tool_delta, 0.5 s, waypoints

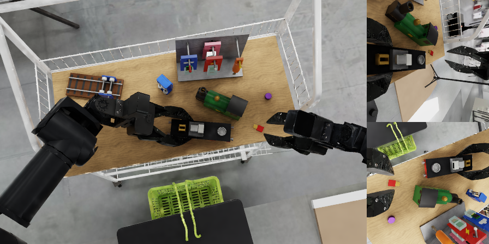R 219 864 189, -48 83 27, 26 -16 95, 28. L 16 899 194, 86 50 -8, -9 -1 -100, 48. Camera 979, 0 97 23, 100 0 0

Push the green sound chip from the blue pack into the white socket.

R566503494489474439501 L500500500500500500457
